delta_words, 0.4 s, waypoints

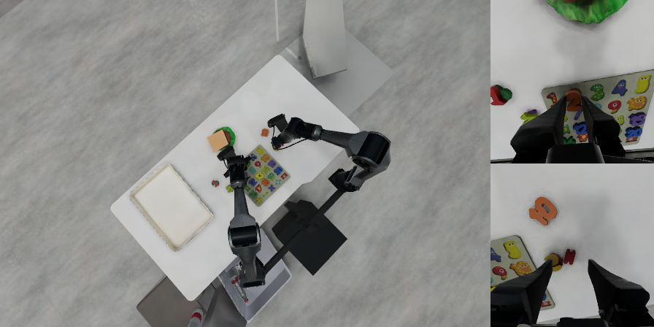R 183 897 222, -1 100 1, 89 0 45, 58. L -33 908 85, 1 100 0, 80 -1 60, 25. Camera 943, 0 99 12, 100 0 0

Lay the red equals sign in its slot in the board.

R right 0 tipaway 0 open 1 L right 3 down 6 near 1 cw 1 close 5
